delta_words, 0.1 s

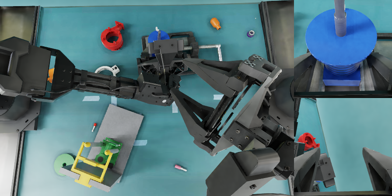R 51 298 99, -72 26 65, 24 -78 58, 53. L 26 602 309, -10 47 87, 99 1 11, 63. Camera 673, -2 97 23, 100 2 0

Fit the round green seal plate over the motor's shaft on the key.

R tipaway 0 open 1 L right 2 up 16 near 17 tipright 1 open 1
